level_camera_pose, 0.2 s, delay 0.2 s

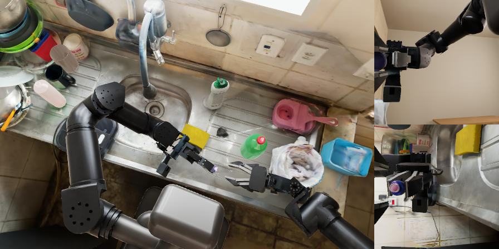R 144 987 100, -90 34 28, -29 0 -96, 39. L 78 1016 119, 77 -31 -56, 30 95 -12, 24. Camera 1201, -1 96 26, 100 1 0
R536747275410534528471500404039 L519754280577469444530595488024

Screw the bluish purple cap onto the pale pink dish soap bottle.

R536747275410534528470500404038 L519753280575468442532594490000
